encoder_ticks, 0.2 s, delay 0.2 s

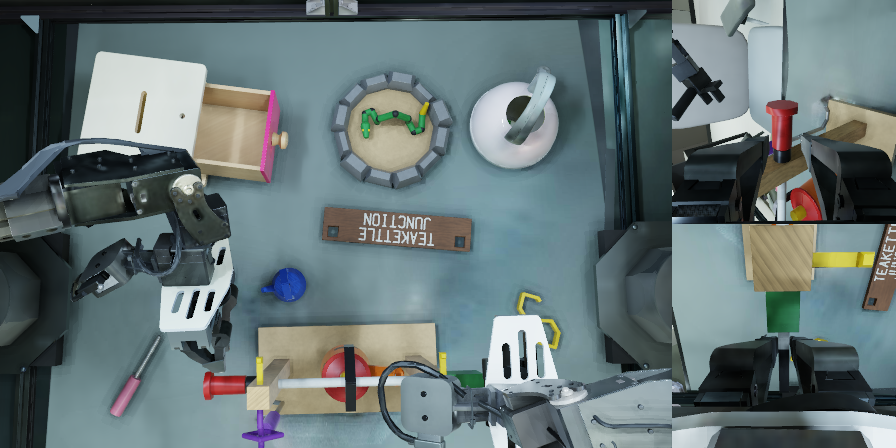R joints 17 -10 16 -1 82 18, -92 -180 208, 0 2 -100, 100 1 0, 8. L joints 18 4 18 -48 87 -154, -63 123 202, -77 -1 -64, 64 2 -77, 23. Camera 2 -8 858, 12 0 -99, -1 -100 0
2245,1929,2235,2038,2983,2253,8,2250,2095,2254,1507,3041,293,23

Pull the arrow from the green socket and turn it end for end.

2270,1863,2302,2039,2990,2278,0,2250,2094,2254,1507,3041,293,24
